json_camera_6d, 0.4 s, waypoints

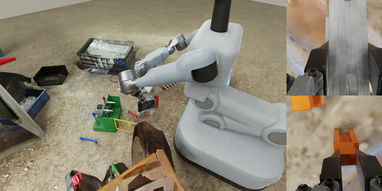R -24 -27 1446, 0 70 71, 89 -33 32, 14. L 27 50 1331, 53 42 73, 37 66 -65, 29. Camera 1090, 0 -70 -71
{"right": {"position": [-0.024, -0.027, 1.446], "rotation": [-0.458, -0.635, 0.622, 0.889, -0.326, 0.322], "gripper": 0.014}, "left": {"position": [0.027, 0.050, 1.331], "rotation": [0.758, -0.623, -0.193, 0.374, 0.658, -0.654], "gripper": 0.029}}

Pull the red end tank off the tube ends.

{"right": {"position": [-0.023, -0.024, 1.446], "rotation": [-0.460, -0.633, 0.623, 0.888, -0.329, 0.321], "gripper": 0.030}, "left": {"position": [0.027, 0.051, 1.330], "rotation": [0.757, -0.625, -0.192, 0.377, 0.656, -0.653], "gripper": 0.000}}
